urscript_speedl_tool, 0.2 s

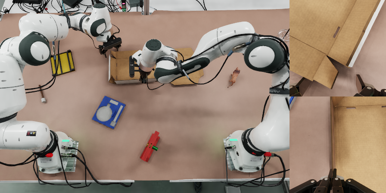R -35 989 481, -21 98 -1, -4 1 100, 4. L -248 1034 697, 1 97 -23, -85 -11 -51, 89. Camera 1037, -1 94 34, 100 1 0

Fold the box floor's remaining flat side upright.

speedl(in_tool([-0.004, 0.001, 0.004, -0.03, 0.00, 0.00]), a=5) # right
rq_move(255) # right
speedl(in_tool([0.022, 0.014, -0.004, 0.01, 0.01, -0.01]), a=5) # left
rq_move(0) # left
